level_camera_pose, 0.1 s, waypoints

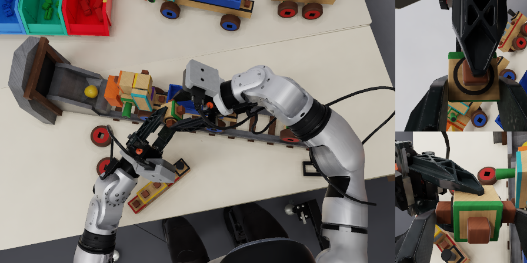R -40 608 182, -87 48 -14, 1 29 96, 58. L -53 613 176, 60 -15 78, 53 81 -26, 31. Camera 822, 0 97 23, 100 0 0
R490652295413548486501529596058 L487653294560485578553581474031

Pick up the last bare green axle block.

R490652295414548486500528596070 L487653294561485578553581474000
